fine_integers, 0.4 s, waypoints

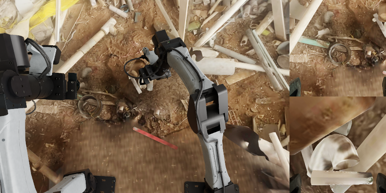R 435 22 46, -5 39 -92, 49 -79 -36, 85. L 275 276 305, 48 -1 -88, 1 -100 2, 98. Camera 49 17 801, 38 3 -93, 6 -100 -1
43509,2200,4575,-26488,-7171,-687,8516,27452,27646,30511,30323,194,7728,9820

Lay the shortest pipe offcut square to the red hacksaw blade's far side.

43516,2145,3919,-26646,-6892,-579,2580,28122,27114,29994,30322,195,7728,8324
